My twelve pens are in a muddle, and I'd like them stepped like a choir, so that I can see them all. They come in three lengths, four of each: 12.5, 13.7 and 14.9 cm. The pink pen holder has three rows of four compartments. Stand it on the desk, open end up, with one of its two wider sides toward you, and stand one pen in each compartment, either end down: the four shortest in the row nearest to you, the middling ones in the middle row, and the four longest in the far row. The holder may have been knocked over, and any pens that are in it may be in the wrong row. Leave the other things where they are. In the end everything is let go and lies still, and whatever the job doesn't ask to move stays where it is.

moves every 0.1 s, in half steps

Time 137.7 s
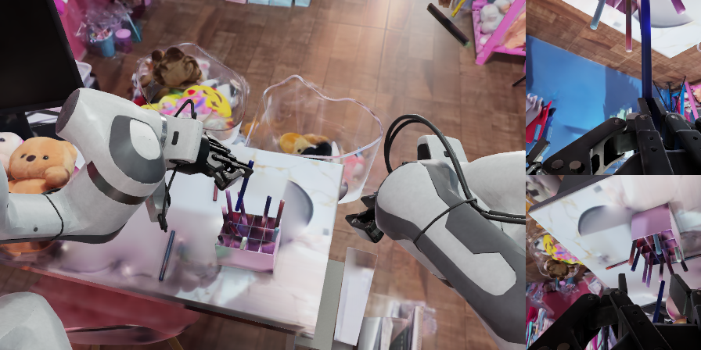C552 R538670366457579543435506424045e559582227 L491674391569568524464504593009e396579286

R511492477496514500500 L524472481506512481492
R509494477496512500500e478516463 L524472485506510481492
R507496479496510500500e480514467 L521472490504508482492
R507496479496510500500 L521470492506508483492
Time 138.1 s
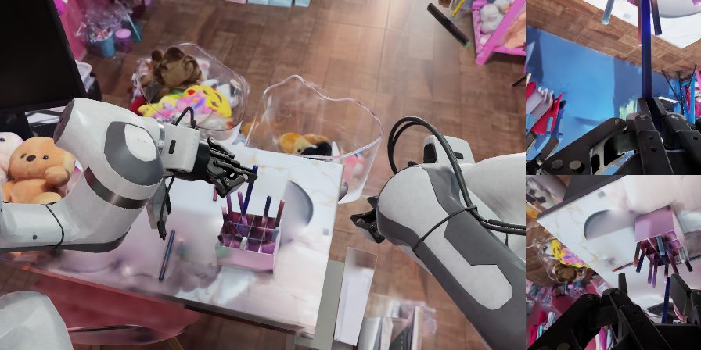C552 R540668365460580544431506428045e556583224 L493673388573564522468504595009e393580286

R504494480496512500500 L521470492506508483492
R502494482498510500500 L519470494506508483492
R500496484498508500500 L516472498504506484492
R498498484 L512474501503502488492
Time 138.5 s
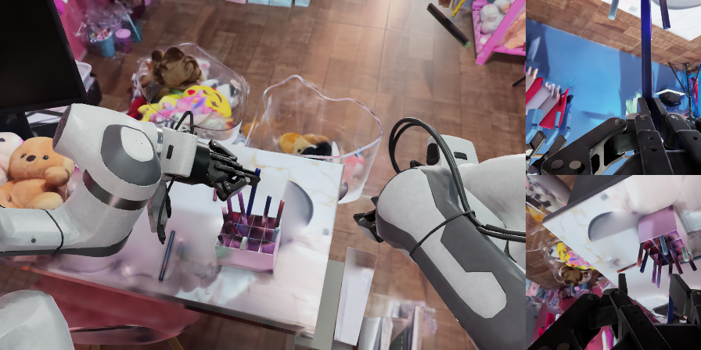C552 R541667365462580546429506430045e554583222 L494673386576561521471503596009e390581287

R498502486 L511474505501502490492
R496502485 L511474505501500490492
R496504485 L511474507501500490492
R498502486 L509476507501500492492
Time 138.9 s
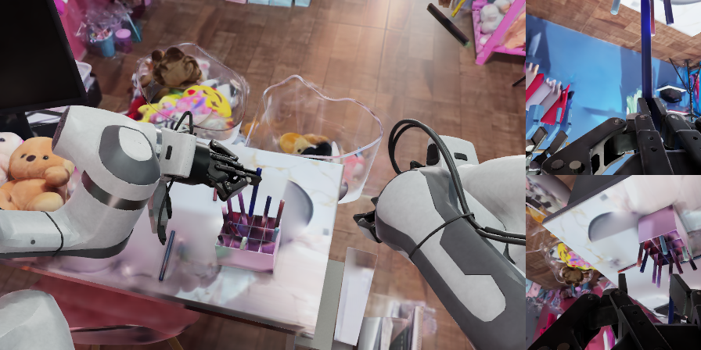C552 R541667364462580546428505431045e554584222 L495672386578559521472504596009e389582287

R497502488 L507480509501500494492
R499500490 L503488508
R499500494 L503494504
hold
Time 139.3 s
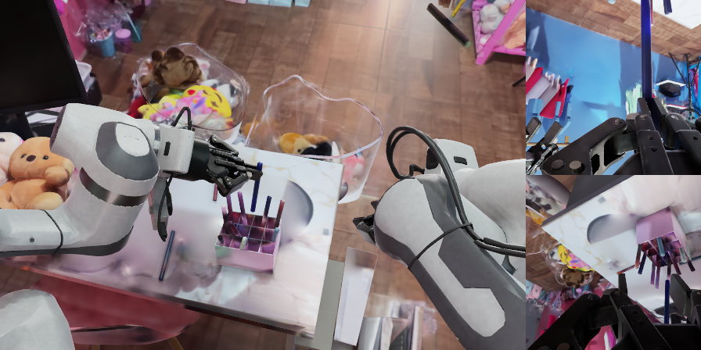C552 R540667363463581546427505431045e554585220 L495669387579557522471504596009e388583287

hold
hold
hold
hold
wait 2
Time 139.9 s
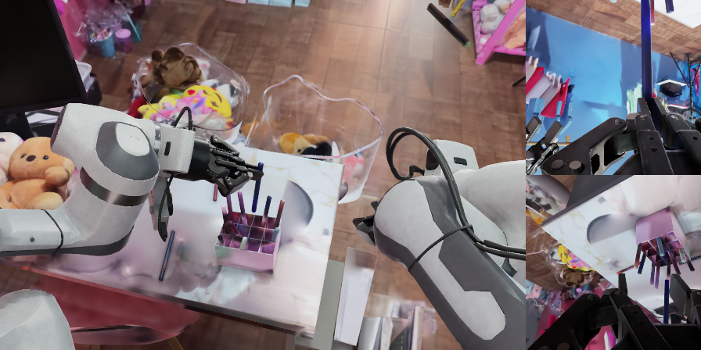C552 R540667362463581546427505431045e554585219 L496669387579557521472504596009e388582287

hold
L498502502
hold
hold
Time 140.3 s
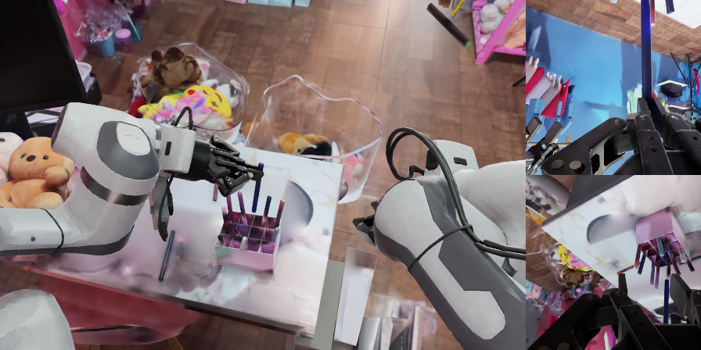C552 R540668362463581546427505431045e554585219 L496670387579558521472504596009e388582287

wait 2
R502498504
R502498504
R502496504
R500498502
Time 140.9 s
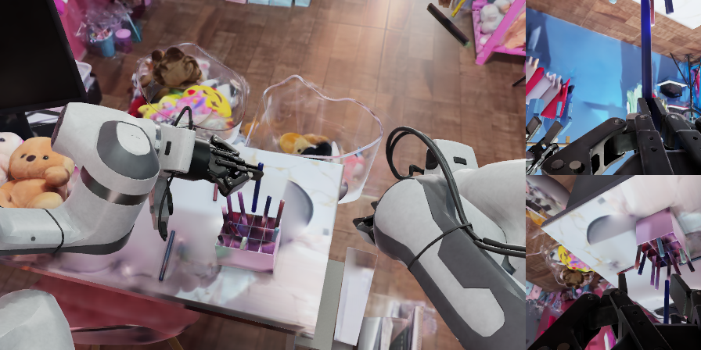C552 R541668363463581545427505431045e554585220 L496670387579558521472504596009e389582287

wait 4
L500506500
L502510500
L502524498
L502538498
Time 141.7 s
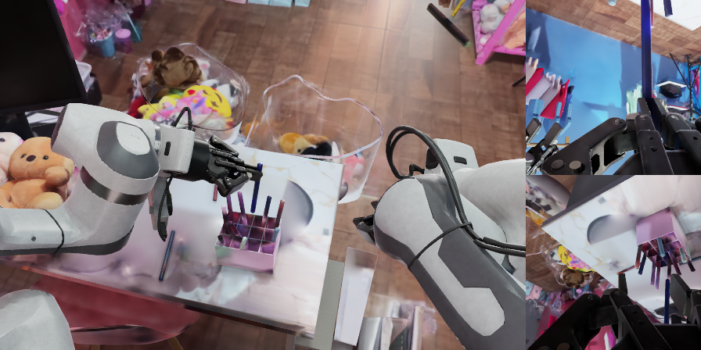C552 R541668363463581545427505431045e554585220 L495671387579558521472504596009e389582288

L504552498
L506562499500500498492
L506566501
L504568502e512498564
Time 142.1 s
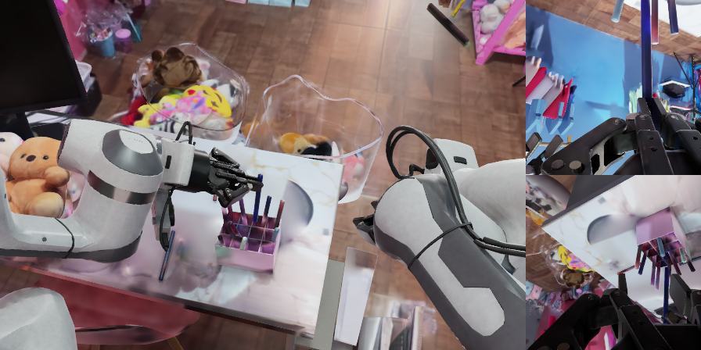C552 R541668363463581545427505431045e554585220 L496678386581556519473506596009e389582294

L503564504e519496561
L503562508
Re490498501 L501556508
Re488498503 L501554508501498506492
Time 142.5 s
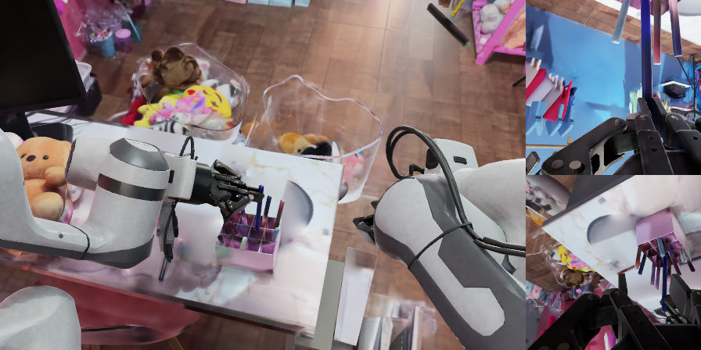C552 R540668363463581545428505431045e554585220 L496686386581555520473506596009e391581301

L499548508501498506492
L499546506
L500546504
L502548502
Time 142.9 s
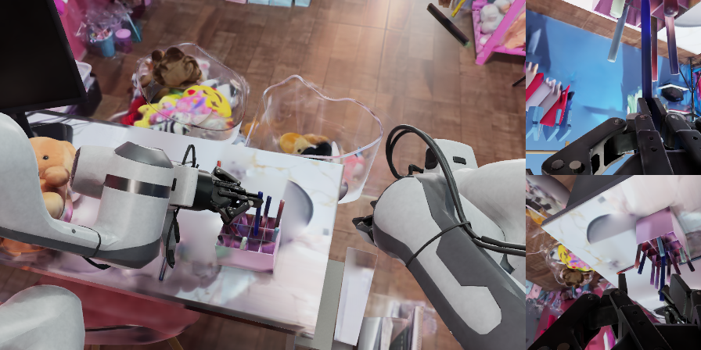C552 R540667363463581546428505431045e553585220 L496692387581555520472506596009e395581305

L502552502
L502554500
L500558500
L500560500
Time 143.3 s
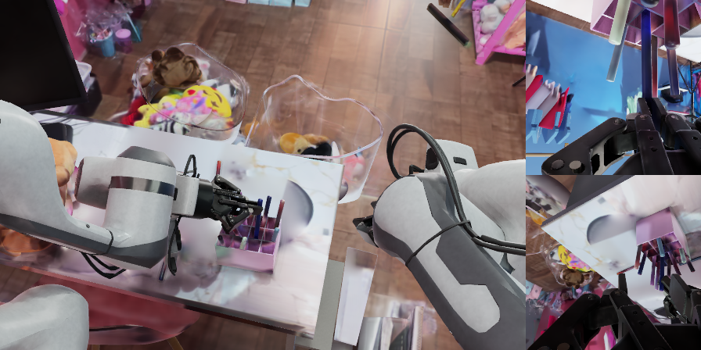C552 R540668363463581545428505431045e553584220 L496698386581555521472506596009e400580310

L500560500
L498560500
R495496505500496500500e491494511 L498556502501502506492
R491494507498492498500e492490517 L498552502501502506492e616482510
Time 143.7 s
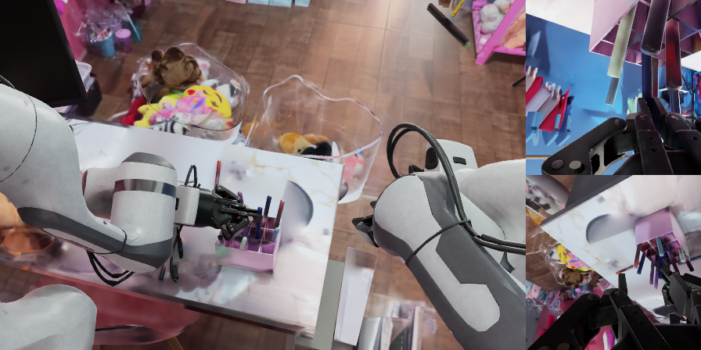C552 R540667363462581545428505430045e552584221 L495705386582554520472507596009e409578313

R482490516495480493500 L498542502501500506492e606484503
R475486525493470491500 L498534502501500508492
R467482536491460487500 L498526500501500508492
R461482544490454485500 L498520498501500508492
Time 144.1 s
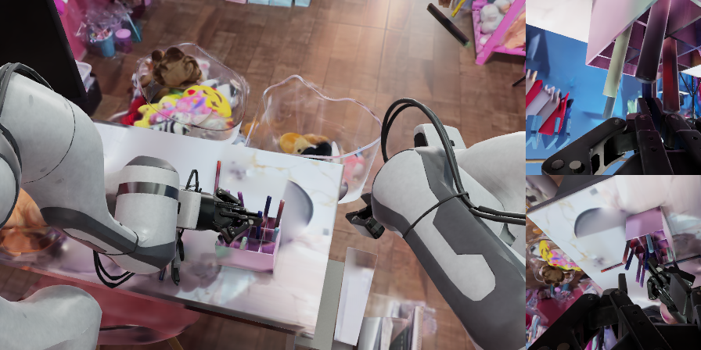C552 R536665365459583537440506421045e552581226 L495708387581555520472506596009e420576313

R454484549488450482494 L498516498501500506515
R451486553488448482494 L498512496500500504515
R451490559488448480494 L498506496500500502515
R448494562490448479500 L497502494500500502505
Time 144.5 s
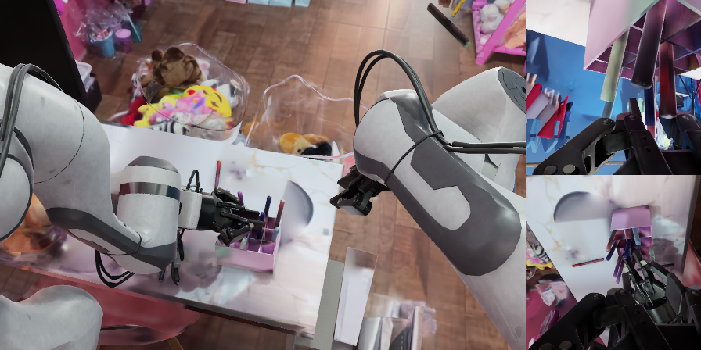C552 R528661370457588522463505407038e553576240 L495709387580556520472505596024e421576313

R444498566492448479500 L491492493
R439502569495448477500 L485482490
R437504573497448477495 L475466489500498502500
R435506575497446475495 L470450484
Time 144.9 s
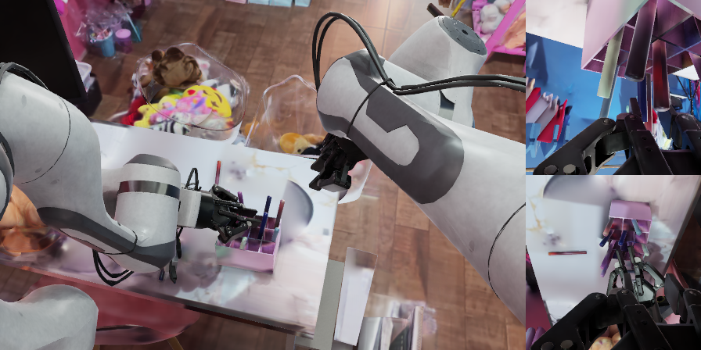C552 R518661378461592510489506401034e551574256 L493707387579558521472503596024e415577312

R437504571499450476494 L462428481496492500500
R441504570499452478500 L458410481496486500500
R455502557500462482500 L464412484498486500500
R461502554500466482500 L462406483498484500508
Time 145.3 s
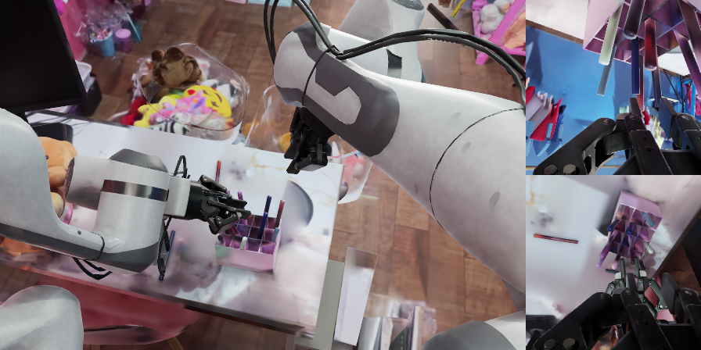C552 R509662387468595501513505401030e547574270 L488698387576560524467505594024e398579303

R466502550500468482500 L456408483498480504508
R462502548500466482500 L450406482497478506506
R471500539502476486500 L458430483499482506500
R469514541504476486500 L448436484499478508505
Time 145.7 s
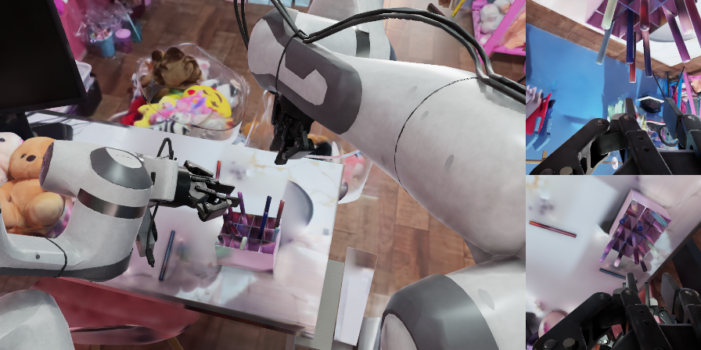C552 R503663392473596496528504404030e544575279 L483685386573562528460506592032e391581287

R469526541504474484500 L438440482499476510505
R465534544504468484500 L429434483497472510500
R472528535504476486500 L446448483497480506500
R469540539506476487500 L440450481497478506506e535534359
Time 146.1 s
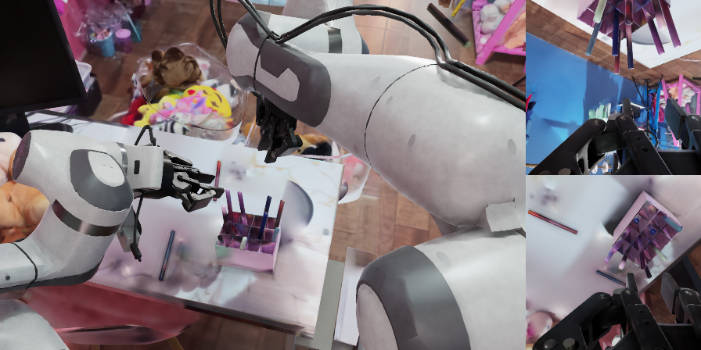C552 R498668396478597494541503409030e540577286 L475677386567566535450505587037e394583268

R469552541508474487500 L434450478497476508506e548542355
R465564544510472485500 L422446479495474509500
R471552541510478487500 L436456482497478508500
R469558543512478487500 L432456482497476508500
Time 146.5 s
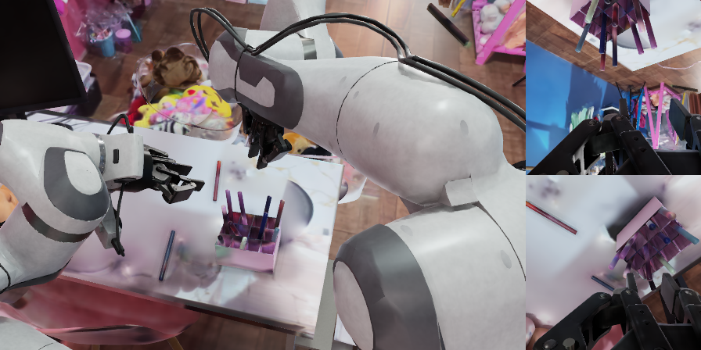C552 R494677400483598492552502415030e537580293 L465670385561569539442505581043e402587252

R466562546514474488500 L430456480495474509500
R462568550514472488500 L422452479495472511500
R467556542511478489500 L434460482497476510500
R464558546511476489500 L431458484497474510500
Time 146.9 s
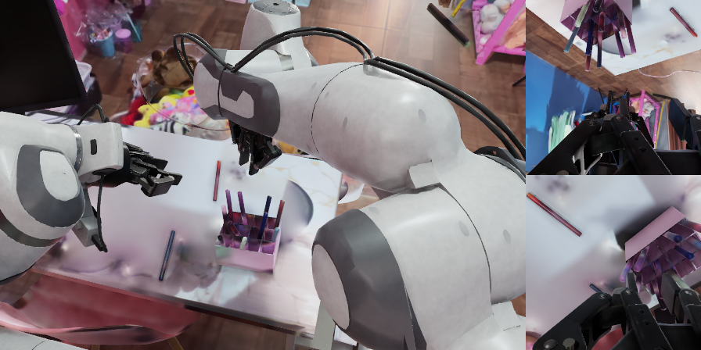C552 R489687404487599493562503422030e534584300 L456664384554572544433505574043e411593240

R462562548513474490500 L427458483495472511500e577548431
R460568552516470488500 L419454484492470513500e588546440
R465556544513476490500 L433460488495474511500
R460558546513476490500 L435456490493474511500
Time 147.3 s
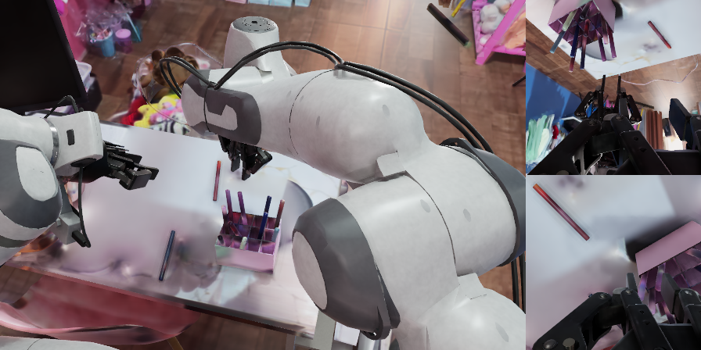C552 R485697408491599495572503431030e530589307 L446658382546576547425504566043e421598233

R460560548513474490500 L437456490491472511500
R456568551516470488500 L433452490490468513500
R463554544513476490500 L444460493493474511500
R458560545513474490500 L453458492493472511500
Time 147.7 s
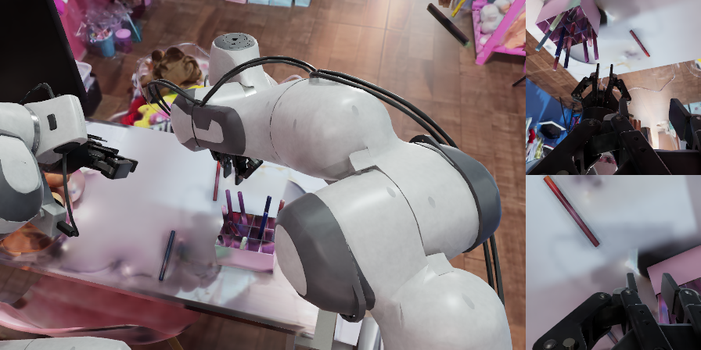C552 R480707412495600497580502440030e526595313 L438653381538579549418504557043e429600231

R458562549515470490500 L457458493491470511500
R458560549515468490500 L461460493491470511500
R456562547519462490500 L464462494491474511500
R456564545521456490500 L468468494493476511500e548506502
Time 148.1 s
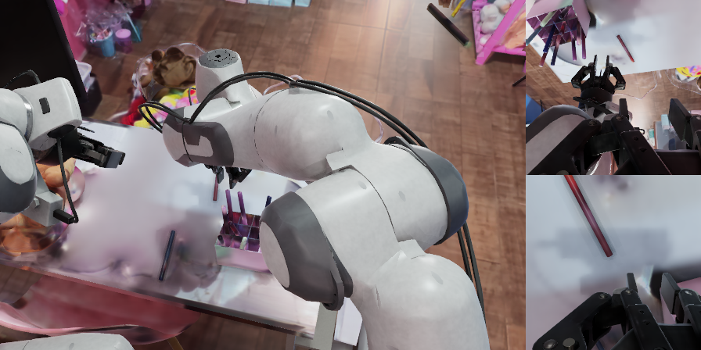C552 R476715416498600500588501452030e523600317 L434648381531582549413504548043e434601230

R459560541523450491500 L476478495495482509500e538506503
R461554540525448491500 L482486496495488507500
R463550536525450493500 L486492496497490506500
R466544532523454493500 L488494497498492504500
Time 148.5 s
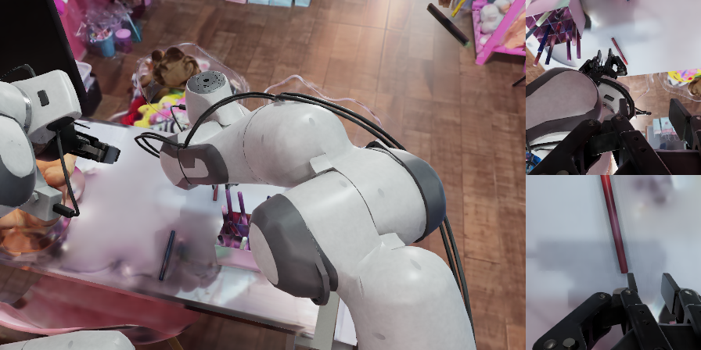C552 R472727421500600510597502478030e520606321 L433646381527583548410503544043e438601231

R471532525519464494500 L490494497500492504500
R474526519517472496500 L490494497500494504500
R474518517514480498500 L492494497500494504500
R476514515512484497500 L494494497
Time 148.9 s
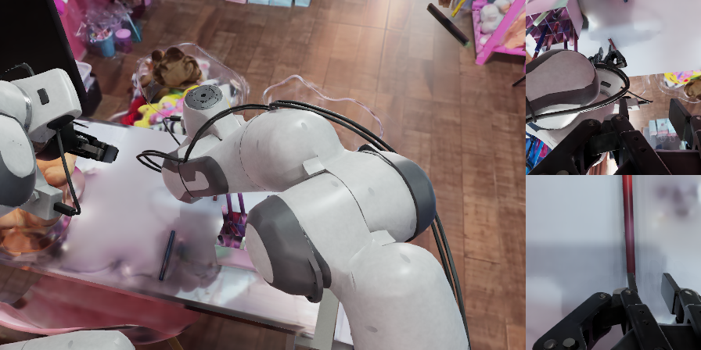C552 R471732423500599514600501490030e519610323 L432646381525584549409503542043e438601231

R476512513510486497500 L496496498
R476510511510488497500
R476510513510490499500
R476512511510492499500e495514507 Le512500501
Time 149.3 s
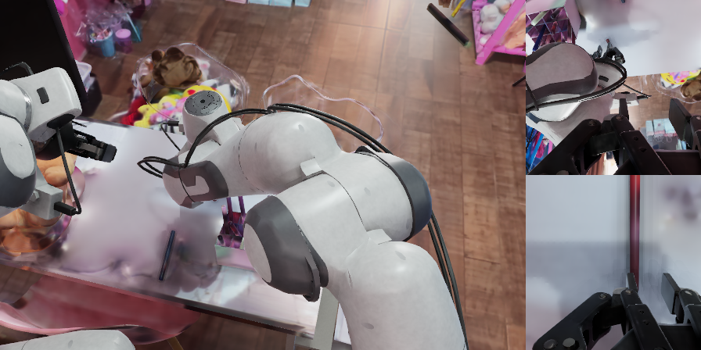C552 R470735424500599515600501495030e518611324 L431645380524584549409502541043e439602231

R478510512508494499500 Le514500504
R478504512508496499500
R480498512508498501500
R482494512508500501500 L506498503
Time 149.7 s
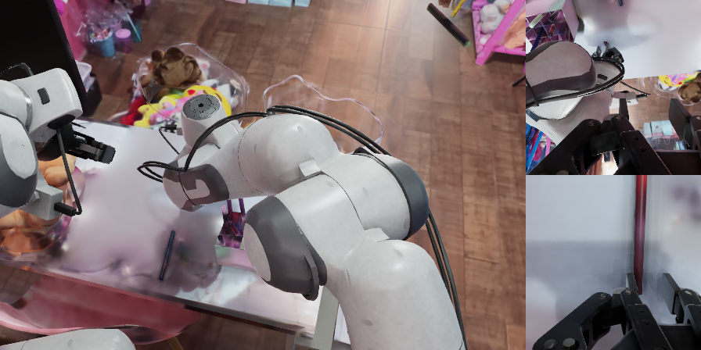C552 R469737424500599515600500497030e518612325 L431646380522584549408501540043e440602231

R483492510508500501500 L506498503
R485492510508500501500 L506498503
R485496506506500501500
R492498503
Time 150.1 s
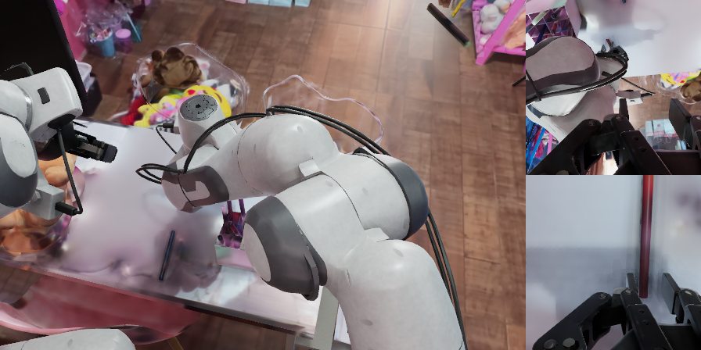C552 R468736425500598518600501497030e518612325 L432645380524584549409502541043e441602231

R496500502
hold
hold
hold
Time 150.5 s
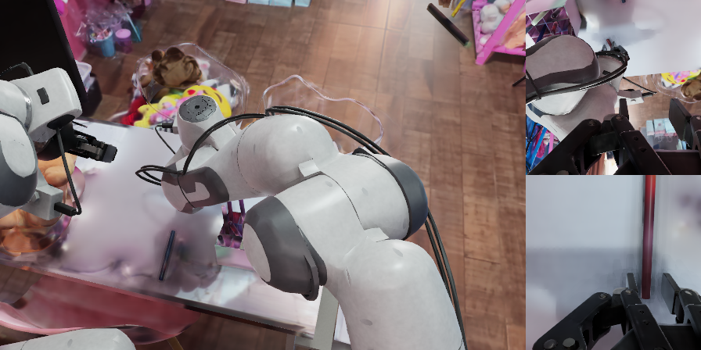C552 R467736425500598519600501497030e518613325 L431645380524584549409502541043e441602231

hold
R500506500
R500514498
R502518498
R502520500
R502518500
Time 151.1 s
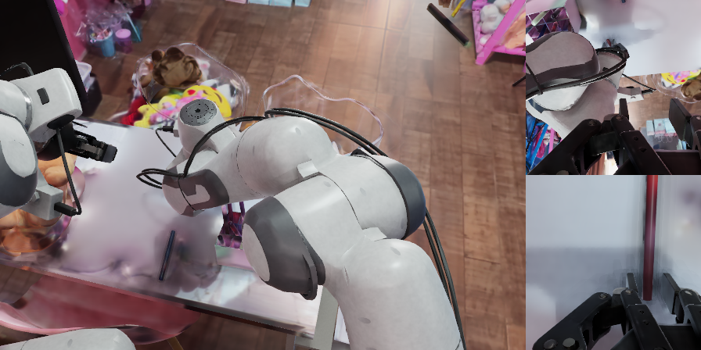C552 R467738425500598519600501497030e518614325 L431645380524584549409502541043e441602231

R502516502
R502510502500500498494
R500500500500500500493
R500500500500500500495
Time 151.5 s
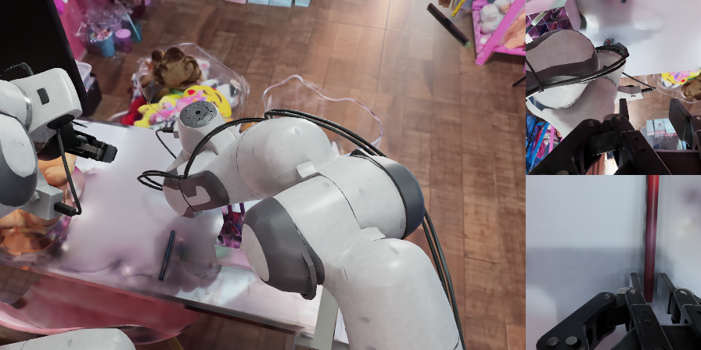C552 R467739425500598519600501497023e518614326 L431645380524584549409502541043e441602231

hold
hold
R500500500500500500478
R500500500500500500478
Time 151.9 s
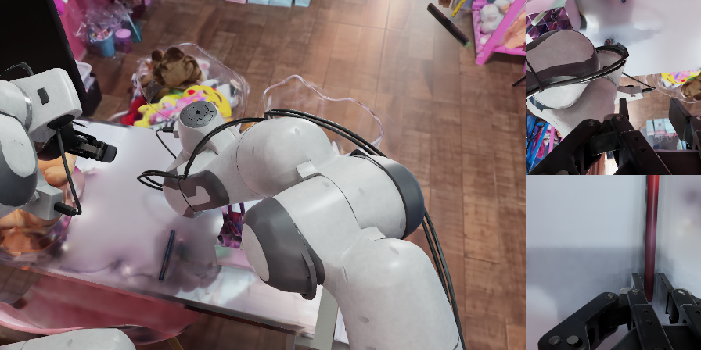C552 R467739425500598519600501497020e518614326 L431645380524584549409502541043e441602231

R500500498500500500481
R500500498500500500490
R500498498500500500492
R500498498500500500492
R500490498498500500492
R500482498
R502456496490506501492
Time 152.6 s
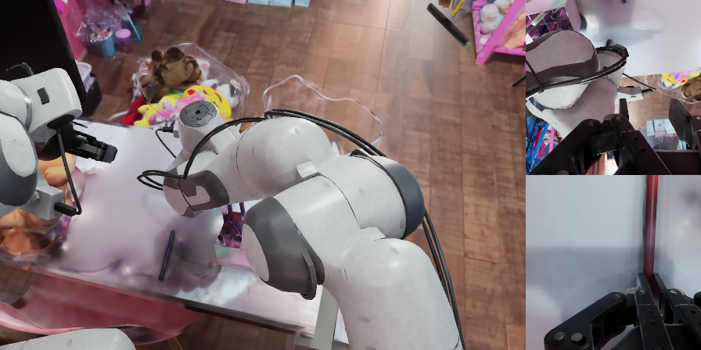C552 R467739425500598519600501497009e518614326 L431646380524584549409502541043e441602231

R503434492484512502492
R506408487473520503492 Le512502501
R508390485465524504492 Le514502502
R506408485469520504492
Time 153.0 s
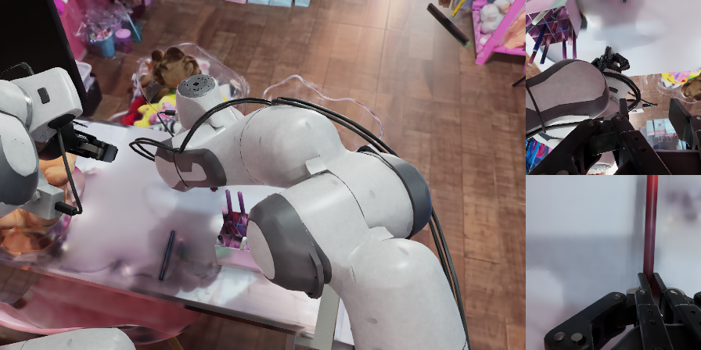C552 R468728425501600508599500488009e519612325 L432645380524584549409502541043e441602231

R506408481469522506492
R507412475467524508492
R503426474469520508492
R505418472469520510492 L502502500498500502500
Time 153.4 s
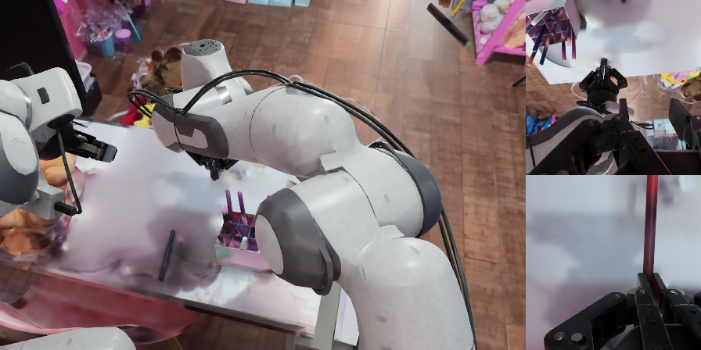C552 R470718423499600496598500478009e522611325 L431645380524584549409502541043e442602231

R508412469466522512492 L502504500494498503500
R508416469468520512492 L502506502494498503500
R510410467468522512492 L502512504485496506500
R510404463466522514492 L503516508479492510500
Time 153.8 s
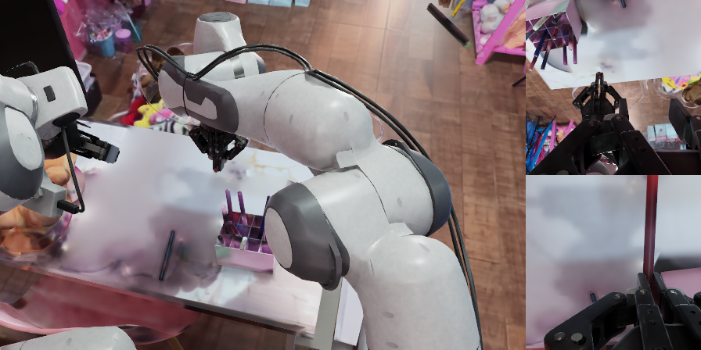C552 R472707420494598483594500467009e524611326 L432646380523585547409502542043e443601233

R508412465470520513492 L503518508477492509500
R511410461468522516492 L503526512468488514495
R514408453465524520492 L500536514460486517495
R511424459472520517492 L498530514466486516500
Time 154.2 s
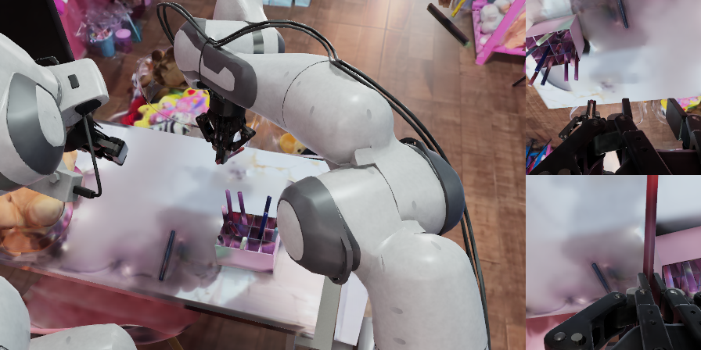C552 R475694416484594468589500454009e529610327 L434651381517593533408503539038e446594241

R520426454469522521492 L500542520462486516500
R523426442467524524492 L502556520458486517500
R528422433464528530492 L505570523453484521493
R535420426462530532492 L507580527449484522493
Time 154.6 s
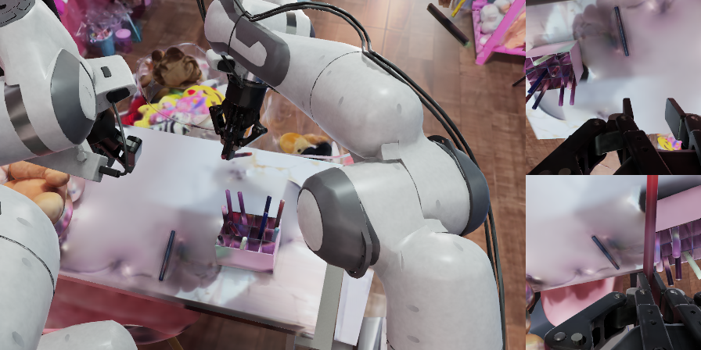C552 R479686411469585458582501442009e535608327 L436660383509599515406503534033e447585254

R538420420462530530492 L509586529449484520492
R536422416464530530492 L508588531449484520500
R523438428473520523492 L505564527464488516500
R518442430475518521492 L505564527466488514500
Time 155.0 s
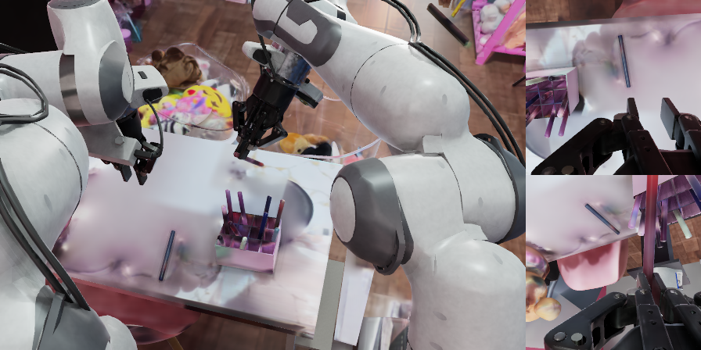C552 R486678404452573451572501431009e543602324 L439673386502600492404504529028e444577275

R516442431475518521492 L503568525466488514500
R514444433475518521492 L502566520468488514500
R520446436477520523492 L503576523468490514500
R522450438477522523492 L505582525468490514500
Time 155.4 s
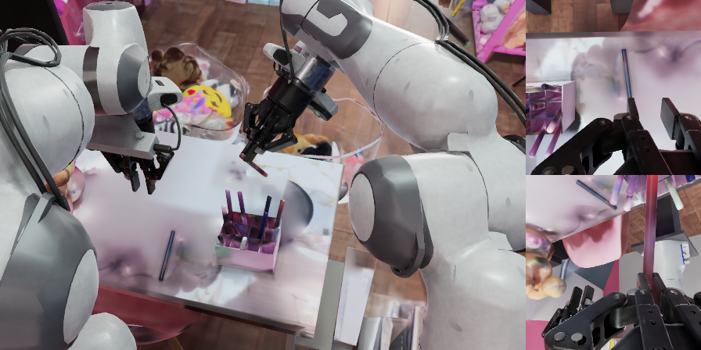C552 R489673398441563449565499424009e547598320 L440684387498597475403504524028e438574292

R522454438479520526492 L505584525468490516500
R519464440481520526492 L507588525466490514500
R519472440483522528492 L509592527466490514500
R517478442484520530492 L507592527466490514500
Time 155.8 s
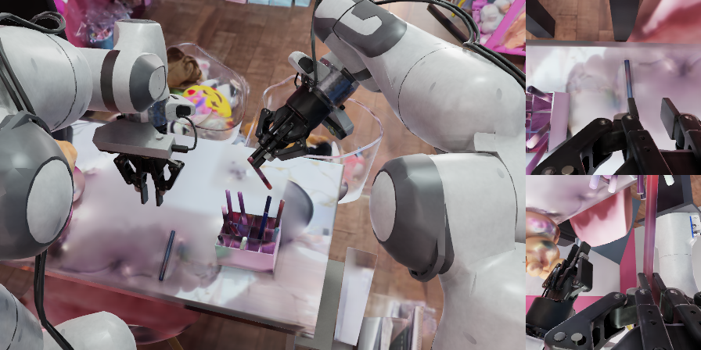C552 R493671393429550451555497417009e551595316 L442697389495591459402504520028e429576313

R519482444486520531492 L507596527468490514500
R519486446490520531492 L507600525468492512500
R518486448490522533492 L508602521470494515500
R513482457495516526492e521472462 L506574519478496514500
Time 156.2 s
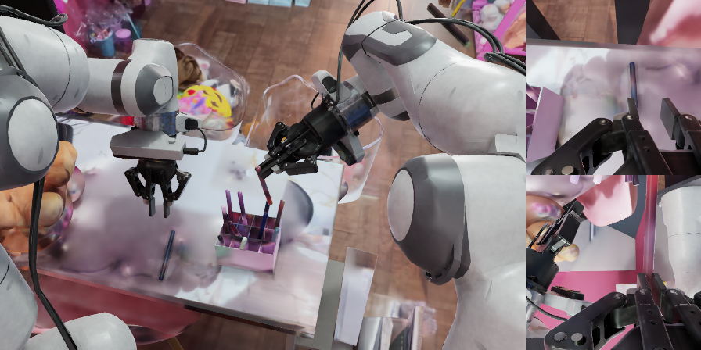C552 R496672388418536455547496412009e555592313 L443711390496583444401506515028e419585333

R513482459495516526492 L504574517480496514500
R513480461497516526492 L500572516482496516500
R511480461497518526492 L496572516482498516500
R508480463497514524492 L496564516486500516500
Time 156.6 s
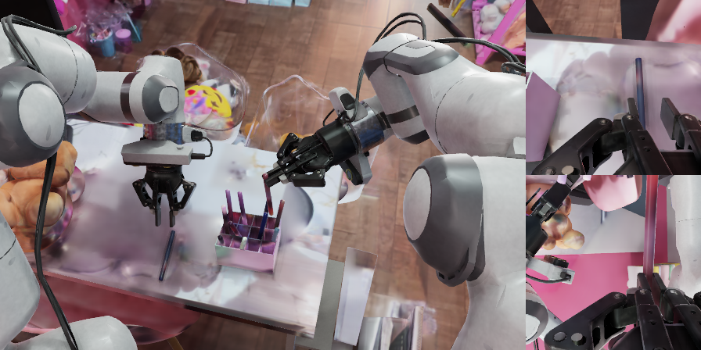C552 R498673385412526461539495408009e558591312 L444721391497576435401506511028e415595346

R508480465497514522492 L496558516488500515500
R506478466500512520492 L496550516492502515500
R506476470500512520492 L494542513494502515500
R505476472502510518492 L492534513496502516500
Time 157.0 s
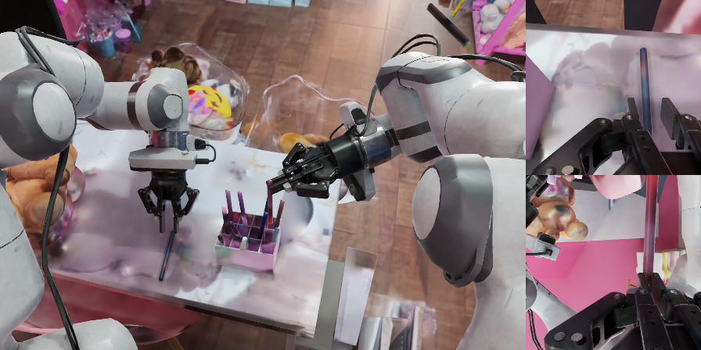C552 R500674382408518465534494406009e560591310 L445729391498572430401507509028e414602353

R505474476502508516492 L493528511498504516500
R505474478502508514492 L491524511500504516500
R502474480505506513492 L491518509500504516500
R502474480505508513492 L491516509502504514500
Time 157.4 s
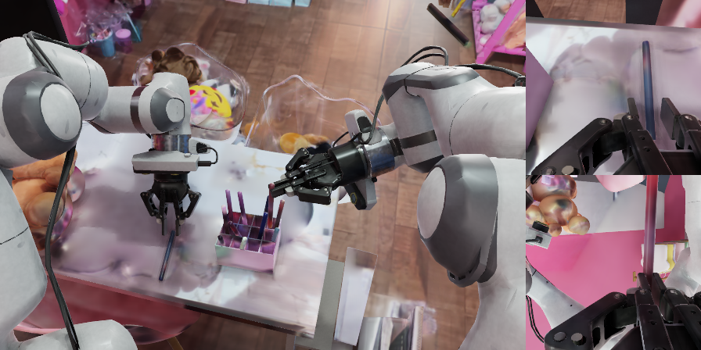C552 R501675381406514468531493405009e561591310 L445732392499570429401507508028e413606356

R504474480505508513492 L491518509502506514500
R506474481503508512492 L491518509502506514500
R504474482505506511492 L489514507504506515500
R504472484505504511492 L489510507504506515500
